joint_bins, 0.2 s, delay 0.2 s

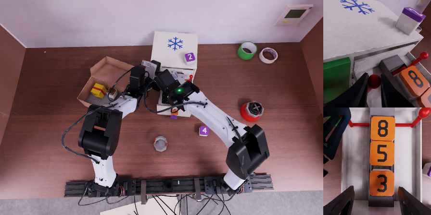R joints 36 106 88 -51 17 41, 370 -29 149, 44 -3 -90, -11 -99 -2, 59. L joints -18 117 65 28 26 -8, 496 17 121, 65 -67 -36, -59 -74 31, 17. Camera 29 34 894, 36 -1 -93, -2 -100 0

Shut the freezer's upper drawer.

142 118 104 145 147 137 176 128 128 128 128 128 128 0
